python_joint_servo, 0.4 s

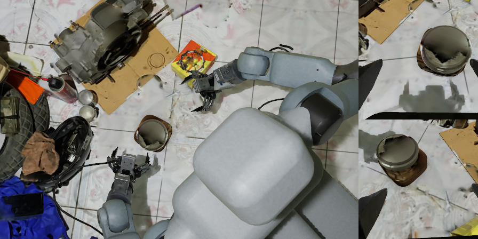R joints -83 42 9 105 8 -11 -34, 298 -128 178, 32 65 -69, 91 -41 4, 101. L joints 94 -50 -17 -110 -3 16 28, 294 128 176, 45 -57 -69, -81 -59 -5, 101. Camera 78 116 1739, 12 -11 -99, -69 -72 0
right.servo_j([-1.449, 0.731, 0.152, 1.838, 0.139, -0.189, -0.600])
right.gripper.move(0.101)
left.servo_j([1.640, -0.878, -0.305, -1.920, -0.054, 0.271, 0.485])
left.gripper.move(0.101)

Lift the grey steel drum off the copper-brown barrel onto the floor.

right.servo_j([-1.233, 0.805, -0.009, 1.752, 0.030, -0.204, -0.750])
left.servo_j([1.494, -0.847, -0.202, -1.831, -0.007, 0.247, 0.608])
